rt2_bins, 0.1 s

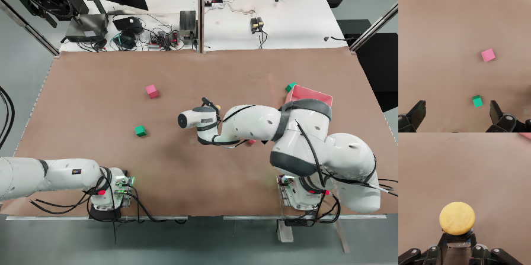R 411 -78 42, 48 -52 -70, -71 -70 3, 32. L 503 491 555, 5 2 -100, 7 -100 -1, 85. Camera -52 20 935, 35 1 -94, 0 -100 -1

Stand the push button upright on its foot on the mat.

0 128 128 126 128 128 128 255 128 128 128 128 128 128 1
